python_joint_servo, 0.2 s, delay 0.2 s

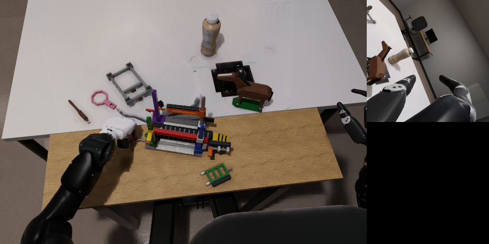R joints -5 -42 -8 -23 -10 4 -18, 426 -341 316, 85 52 -1, 25 -39 89, 35, tips -1 89 172, -2 142 179, -14 100 120, -32 100 120, -50 102 118. L joints -37 35 -31 2 44 11 -48, 489 202 26, -4 -18 -98, 97 -24 0, 10, tips -1 105 161, -4 137 172, 7 102 116, 26 106 115, 44 111 111. Camera 117 64 872, 44 -3 -90, -8 -100 0
right.servo_j([-0.094, -0.730, -0.146, -0.398, -0.170, 0.070, -0.307])
right.gripper.move(0.035)
right.move_thumb(-0.001, 0.089, 0.172)
right.move_index(-0.002, 0.142, 0.179)
right.move_middle(-0.014, 0.100, 0.120)
right.move_ring(-0.032, 0.100, 0.120)
right.move_little(-0.050, 0.102, 0.118)
left.servo_j([-0.646, 0.615, -0.535, 0.039, 0.775, 0.189, -0.838])
left.gripper.move(0.010)
left.move_thumb(-0.001, 0.105, 0.161)
left.move_index(-0.004, 0.137, 0.172)
left.move_middle(0.007, 0.102, 0.116)
left.move_ring(0.026, 0.106, 0.115)
left.move_little(0.044, 0.111, 0.111)

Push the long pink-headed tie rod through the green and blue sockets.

right.gripper.move(0.039)
right.move_ring(-0.032, 0.100, 0.119)
left.servo_j([-0.631, 0.573, -0.505, 0.019, 0.818, 0.190, -0.871])
left.gripper.move(0.000)
left.move_index(-0.004, 0.136, 0.172)
